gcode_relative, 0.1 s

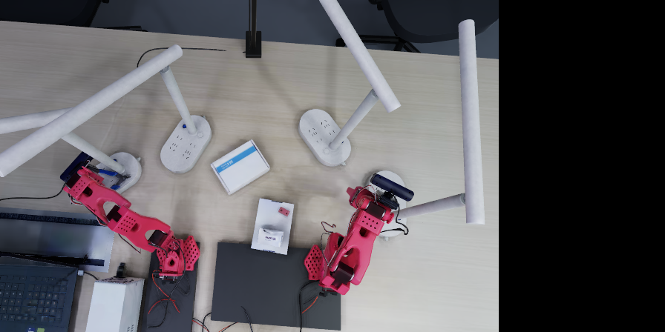R 148 -257 101, 33 -17 -93, -44 -90 1, 40. L 125 401 44, 0 2 -100, -75 -67 -1, 28. Camera -1 1 885, 26 2 -97, 7 -100 -1

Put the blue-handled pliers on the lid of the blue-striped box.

T1 G91 G1 X0.0 Y0.0 Z0.0 A0.0 B0.0 C0.0 S39.9
T2 G91 G1 X0.5 Y1.7 Z0.4 A0.0 B0.0 C0.0 S14.7
